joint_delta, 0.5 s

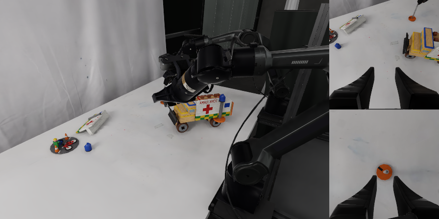R joints 24 124 -101 -14 47 29, 506 -125 131, 50 1 -87, 2 -100 0, 26. L joints 24 53 -39 -43 58 67, 239 253 239, 63 -36 -68, -49 -87 1, 35. Camera -47 715 497, 50 -73 -47, -83 -56 0

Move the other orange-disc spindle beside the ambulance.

R496504497498498504501 L500500500500500500501
